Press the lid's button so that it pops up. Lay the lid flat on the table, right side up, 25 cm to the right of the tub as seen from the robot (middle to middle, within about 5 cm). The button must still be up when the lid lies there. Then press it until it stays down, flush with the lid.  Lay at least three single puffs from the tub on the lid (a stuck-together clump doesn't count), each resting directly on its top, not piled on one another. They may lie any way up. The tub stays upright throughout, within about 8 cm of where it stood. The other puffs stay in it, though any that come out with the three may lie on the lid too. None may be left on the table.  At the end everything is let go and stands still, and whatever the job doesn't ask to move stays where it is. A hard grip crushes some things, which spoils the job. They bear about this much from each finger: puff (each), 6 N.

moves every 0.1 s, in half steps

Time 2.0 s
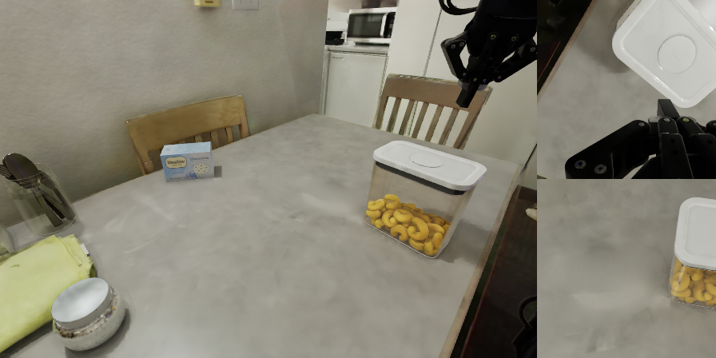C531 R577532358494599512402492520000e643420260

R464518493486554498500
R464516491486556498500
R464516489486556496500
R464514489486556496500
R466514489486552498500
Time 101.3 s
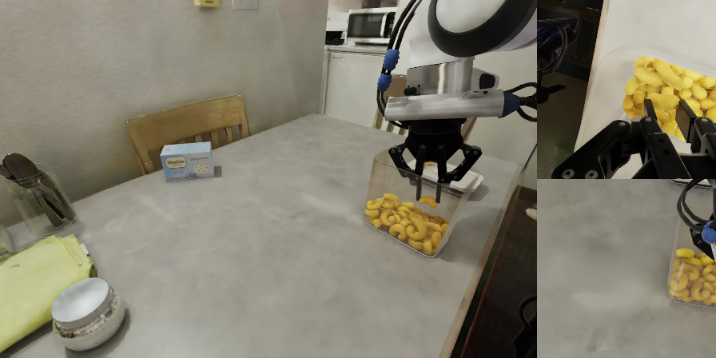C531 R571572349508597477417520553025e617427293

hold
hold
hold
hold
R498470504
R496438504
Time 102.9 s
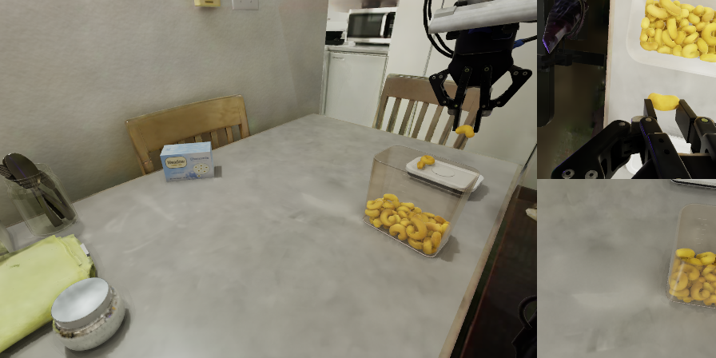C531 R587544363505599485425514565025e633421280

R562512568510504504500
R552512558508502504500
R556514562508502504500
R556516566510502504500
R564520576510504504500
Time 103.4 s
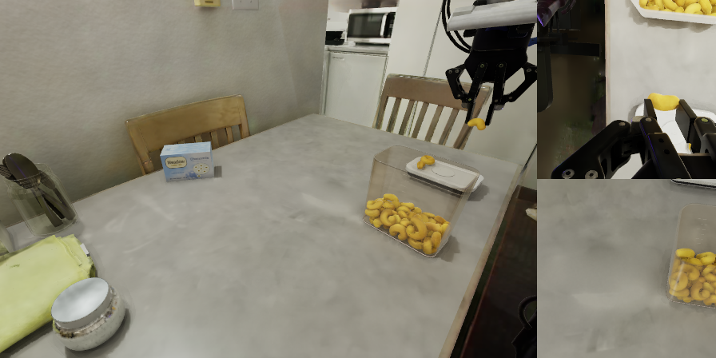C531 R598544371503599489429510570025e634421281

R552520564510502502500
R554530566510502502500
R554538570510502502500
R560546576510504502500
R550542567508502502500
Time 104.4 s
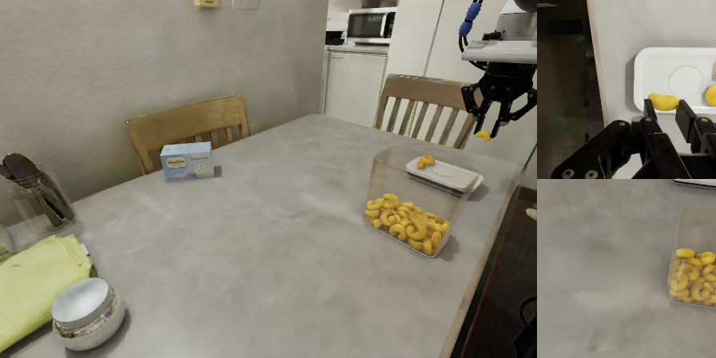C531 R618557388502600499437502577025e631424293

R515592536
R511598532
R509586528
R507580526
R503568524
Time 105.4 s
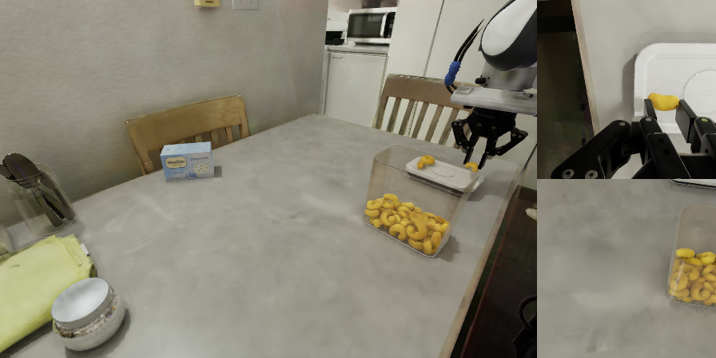C531 R620577390502600499437502577025e624431306

R499536522
R499536522
R499536522
R499536522
R499532522
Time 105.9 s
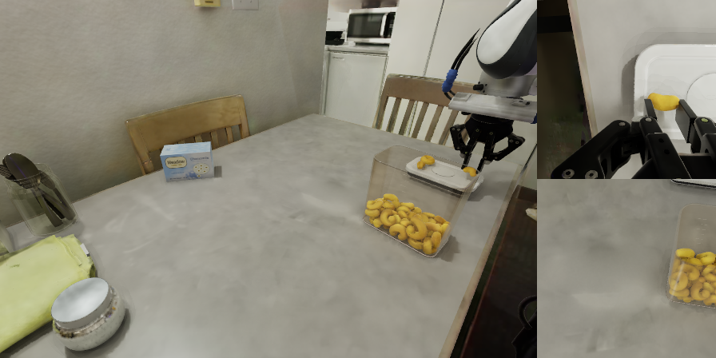C531 R620580390501600499437502577025e623433308

R499526522
R497522522
R497518522
R497518522
R501516518
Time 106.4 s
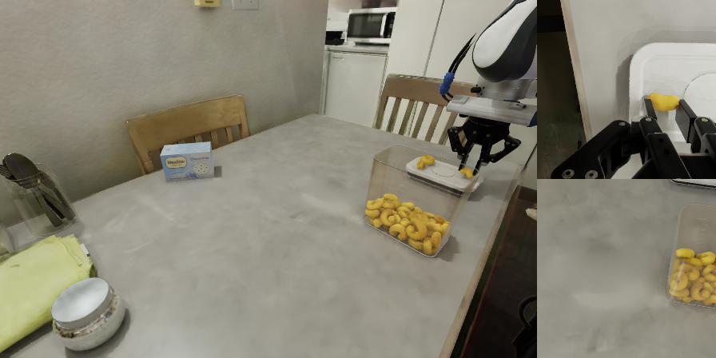C531 R620582391500600500436500577025e623434310

R502512512
R500508506
hold
hold
R498496498
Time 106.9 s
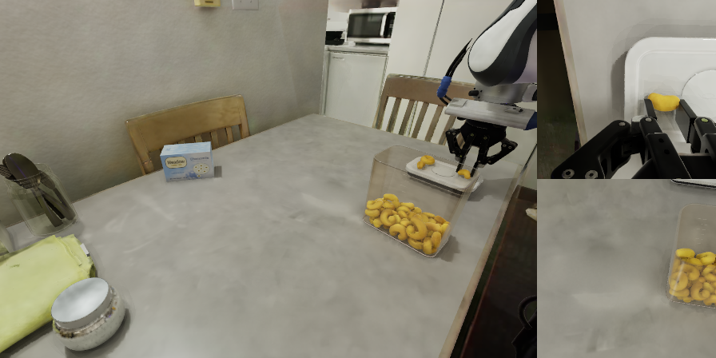C531 R620583393500600500436500576025e622435312

R498496498
R500496498
R500496498
R500496498
R500496498
R500496498
R500496498
R500496498
R500496498
R500496498
R500496496
R500498496
R500500496
R502500496
R502500494
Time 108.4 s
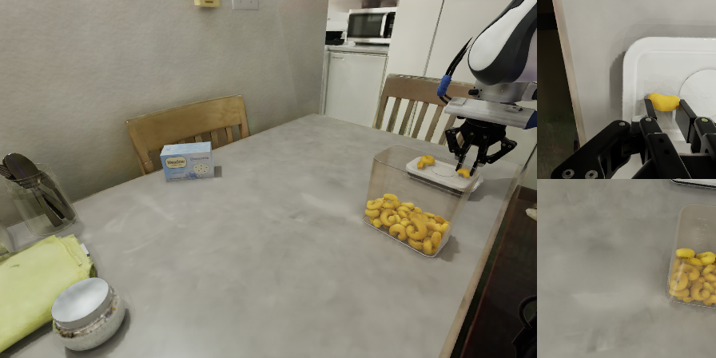C531 R620583393500600501436499576025e623435312

R502488494498502500512
R502478494498502500512
R500456496498502500509
R500438494
R500410492
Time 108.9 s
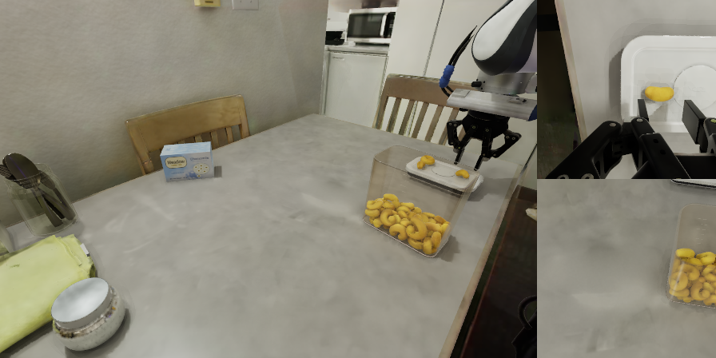C531 R619578394499600501436499577038e624432308

R504388492
R504372490
R506364490
R506402490
R508442492
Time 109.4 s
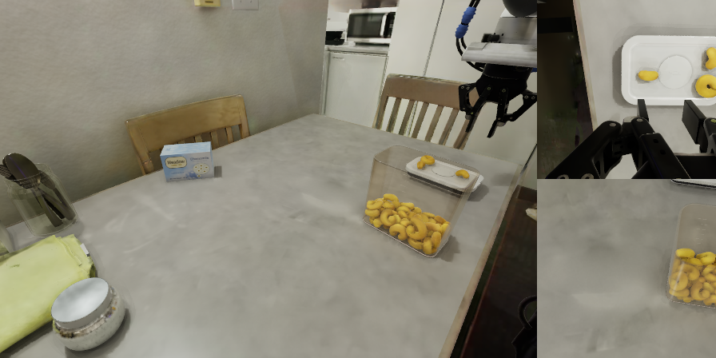C531 R619557393497600501436497577038e630426296

R508478494498500494500
R510502496498500492500
R510508496498500492500
R506506500498502494500
R504504502
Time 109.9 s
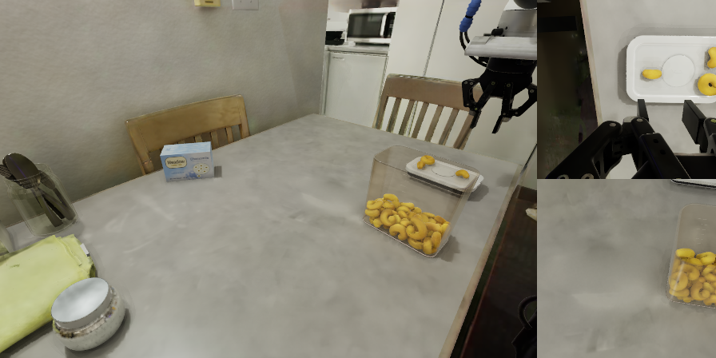C531 R619555392499600500436499577038e631425293

R504502506
R502500506
R502500506
R500498506
R498498506
R498498506
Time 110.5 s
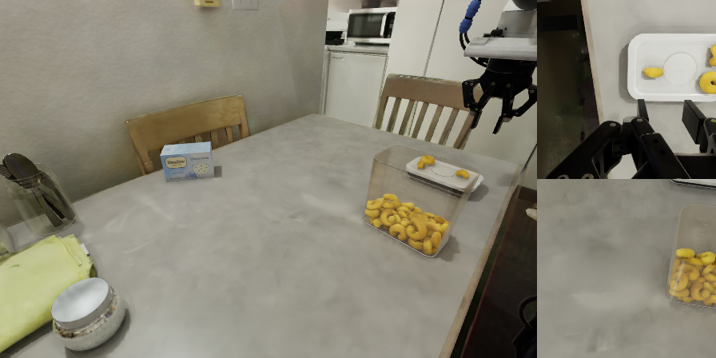C531 R620555392500600500436500577038e631425294

R498500504
hold
hold
hold
hold
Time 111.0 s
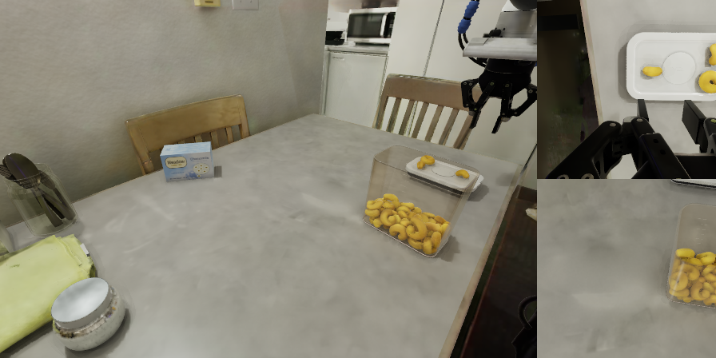C531 R620556393500600500436500577038e631425294

hold
hold
hold
hold
hold
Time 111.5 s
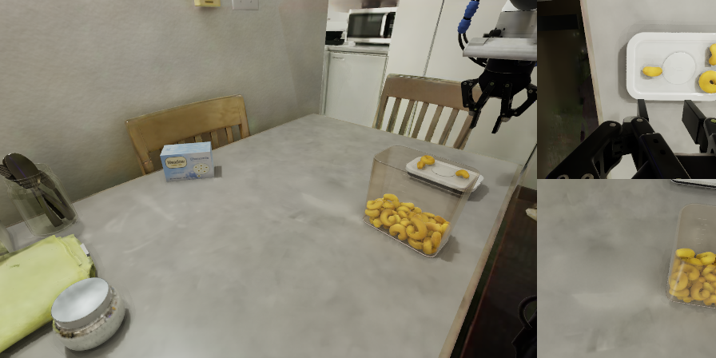C531 R620556393500600500436500577038e631425294

hold
hold
hold
hold
hold
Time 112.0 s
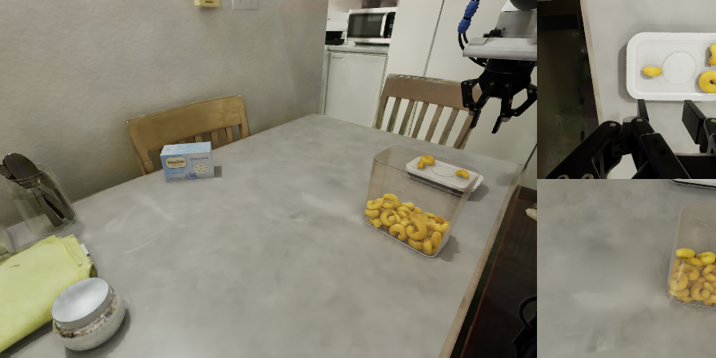C531 R620556393500600500436500577038e631425294

done
